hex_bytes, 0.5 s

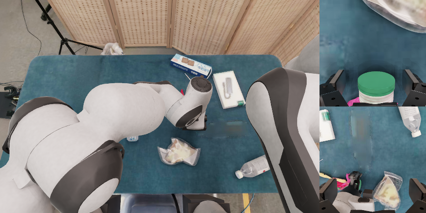R 277 502 174, 2 100 0, 0 0 -100, 85. L 130 849 234, 0 99 -15, -100 0 2, 68. Camera 870, -1 93 36, 100 1 0

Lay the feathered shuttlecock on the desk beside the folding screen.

8008008008008008000008007FA7FA80080080096D
